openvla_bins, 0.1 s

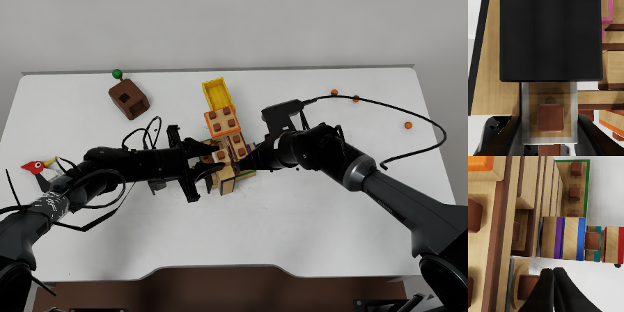R 51 -3 767, -38 4 92, 88 -29 38, 0. L -39 6 717, 87 -9 49, -33 -85 42, 31. Camera 850, -1 -44 -90

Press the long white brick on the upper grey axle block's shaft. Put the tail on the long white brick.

128 128 128 128 128 128 0 128 128 128 128 128 128 0
